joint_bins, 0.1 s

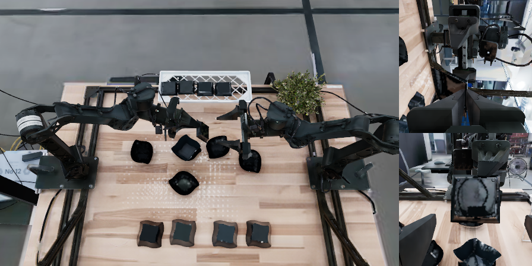R joints -20 76 28 45 -21 -1, 81 -57 220, -1 99 -11, 100 1 0, 79. L joints 26 90 44 40 41 94, 90 20 243, -26 -96 -7, 0 -7 100, 2. Camera -303 10 1049, 41 0 -91, 0 -100 0

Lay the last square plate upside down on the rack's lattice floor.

128 128 128 128 128 128 255 128 128 128 127 129 127 0
